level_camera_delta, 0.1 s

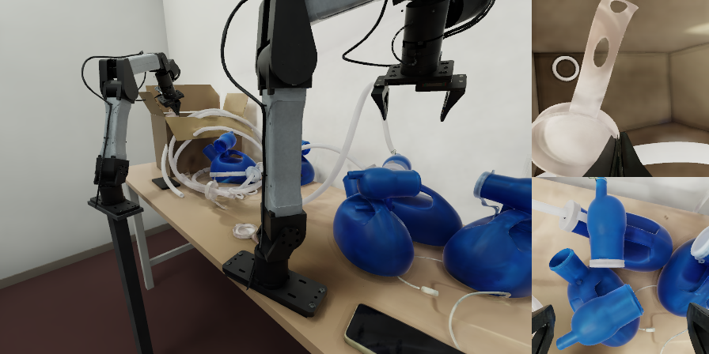R 298 25 502, 27 89 38, 83 -1 -56, 98. L -424 54 1175, 5 86 51, 76 -36 54, 3. Camera 333, 0 30 95, 100 0 0

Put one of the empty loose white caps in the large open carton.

R500500500 L488546518496483497497
